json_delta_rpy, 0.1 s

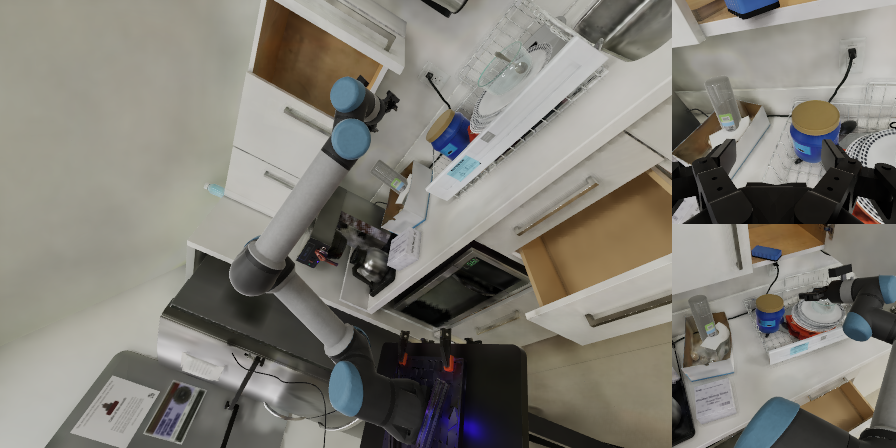R 746 -217 418, 69 53 -49, 49 -84 -23, 76. Camera -5 -777 551, 49 86 -16, 30 -34 -89

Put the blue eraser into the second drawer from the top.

{"arm": {"position": {"x": 12.2, "y": 8.7, "z": 18.7}, "rotation": {"roll": -1.4, "pitch": -1.1, "yaw": 2.0}}}
